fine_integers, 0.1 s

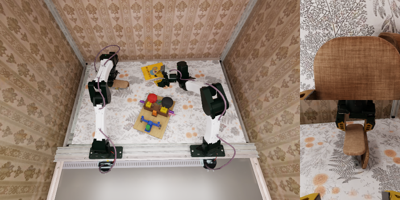R 427 -11 180, 14 97 -19, 99 -13 2, 47. L 490 320 74, 1 27 -96, 98 -20 -4, 58. Camera -169 16 958, 49 2 -87, -1 -100 -3
42661,-1111,17998,-14471,-12896,-12226,4689,48969,31961,7373,-22655,-18476,-2742,5839

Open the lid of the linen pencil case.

42662,-1100,18019,-14480,-12899,-12231,4762,49130,31959,9849,-22790,-18721,-3352,5422
